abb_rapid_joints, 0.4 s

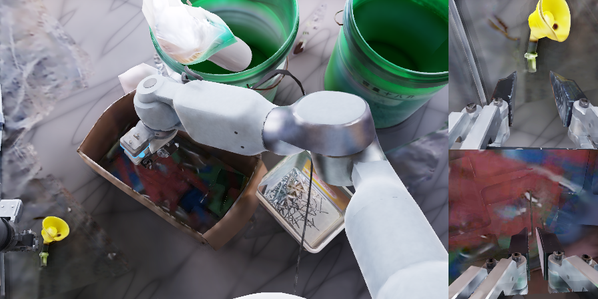R joints -6 85 -66 47 -9 -12 -53, 497 38 61, 4 13 -99, 84 53 10, 10. L joints -27 -41 125 -93 -123 20 -16, 337 350 103, 0 0 -100, -21 -98 0, 33. Camera 103 -26 1188, 31 -7 -95, -24 -97 0
T_ROB_R: MoveAbsJ [-6.3,84.8,-66.3,47.3,-9.1,-11.9,-53.2], vmax, fine, tool0;
T_ROB_R: g_MoveTo 9.7;
T_ROB_L: MoveAbsJ [-27.4,-41.4,124.6,-92.5,-123.2,19.6,-16.0], vmax, fine, tool0;
T_ROB_L: g_MoveTo 32.6;

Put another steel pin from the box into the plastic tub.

T_ROB_R: MoveAbsJ [-7.8,88.6,-66.8,40.3,-9.7,-8.3,-51.6], vmax, fine, tool0;
T_ROB_R: g_MoveTo 9.9;
T_ROB_L: g_MoveTo 31.6;
